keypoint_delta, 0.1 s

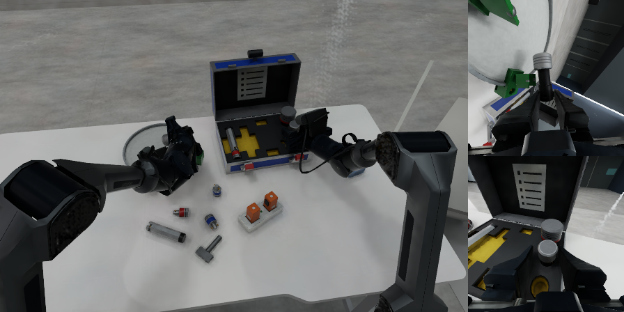R 186 659 671, -43 36 83, 89 2 46, 43. L -109 588 573, 0 42 91, -37 -84 39, 24. Camera 723, 1 76 65, 100 -2 0

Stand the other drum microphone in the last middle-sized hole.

R500500500496500498504500502 L497487501505511494487471514
